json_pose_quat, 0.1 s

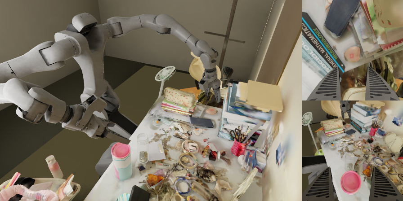R 334 -328 274, 39 57 -72, 84 -55 3, 118. L 681 325 117, 23 22 -95, -84 53 -8, 79. Camera 649 -800 815, -29 77 -57, 94 35 0
{"right": {"position": [0.334, -0.328, 0.274], "rotation": [0.167, -0.813, -0.446, -0.334], "gripper": 0.118}, "left": {"position": [0.681, 0.325, 0.117], "rotation": [0.154, -0.481, 0.862, 0.039], "gripper": 0.079}}

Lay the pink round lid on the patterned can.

{"done": true}
